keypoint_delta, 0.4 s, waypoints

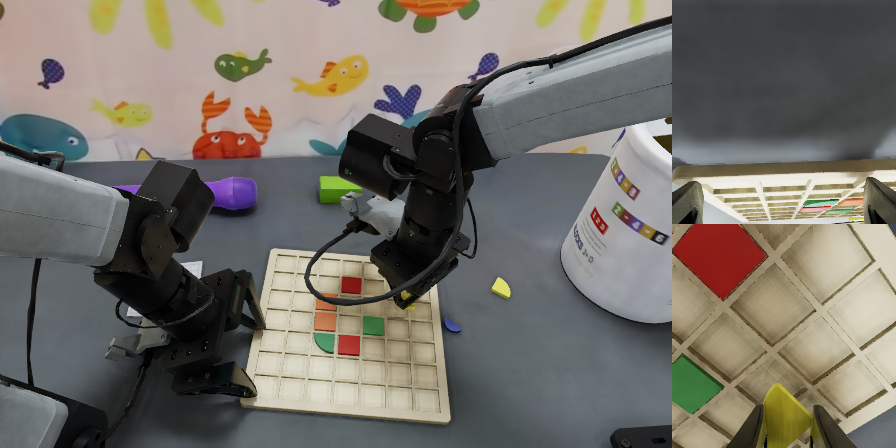R 119 487 376, -2 100 2, 73 0 69, 22. L -64 500 291, 53 85 2, 2 -4 100, 80. Camera 521, 5 70 71, 100 -6 0

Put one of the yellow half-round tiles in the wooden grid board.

R488498511499499509494499501 L495513489478516497473510488
